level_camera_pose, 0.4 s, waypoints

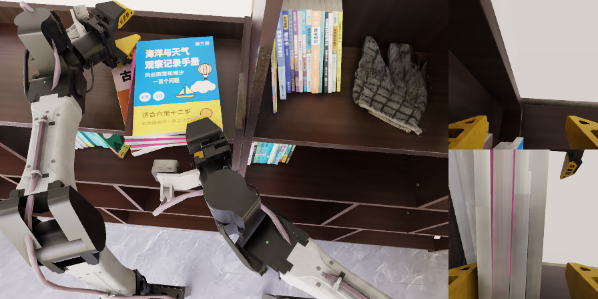R -49 462 253, -37 12 92, -5 -99 11, 61. L -201 435 500, 65 10 76, 7 -99 8, 59. Camera 904, 0 90 43, 100 0 0
R488615313463512592495401511061 L450609375565510576507401508059

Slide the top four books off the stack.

R488615313464512592494401511060 L457608371570510571505401509061
